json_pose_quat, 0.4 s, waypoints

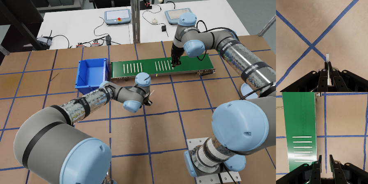R 563 -217 228, 0 0 -100, -100 0 0, 22. L 377 1 68, 0 1 -100, 69 72 0, 6. Camera 9 54 946, 46 -3 -89, -10 -100 -2
{"right": {"position": [0.563, -0.217, 0.228], "rotation": [0.001, 0.709, -0.706, 0.002], "gripper": 0.022}, "left": {"position": [0.377, 0.001, 0.068], "rotation": [0.003, -0.372, -0.928, -0.003], "gripper": 0.006}}

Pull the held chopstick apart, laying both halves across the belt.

{"left": {"position": [0.462, -0.053, 0.135], "rotation": [0.002, -0.538, -0.843, -0.004], "gripper": 0.000}}
